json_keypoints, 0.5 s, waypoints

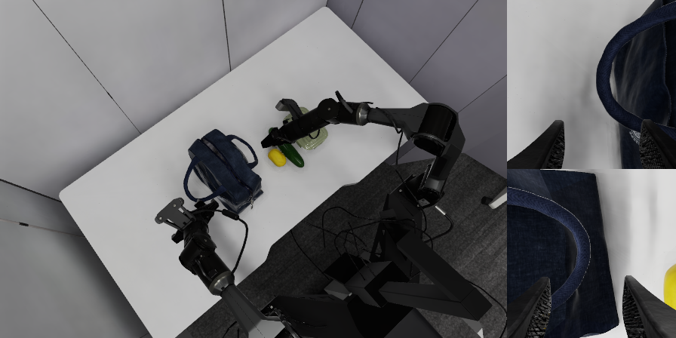R 399 -26 137, 33 66 -67, -10 -68 -73, 41. L 367 275 196, 55 -21 -81, 1 -97 25, 43. Camera 140 257 1138, 22 -18 -96, -64 -77 0
{"right": {"points": [358.5, -105.3, 217.0, 401.7, -4.8, 158.9, 395.4, -46.2, 114.6]}, "left": {"points": [301.7, 299.6, 293.6, 367.4, 244.5, 204.0, 367.0, 305.4, 188.3]}}

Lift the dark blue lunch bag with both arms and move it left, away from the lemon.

{"right": {"points": [363.3, -99.6, 208.4, 407.3, 0.5, 150.4, 400.7, -40.7, 106.2]}, "left": {"points": [310.4, 300.4, 291.8, 377.7, 245.9, 203.4, 376.5, 304.5, 187.2]}}
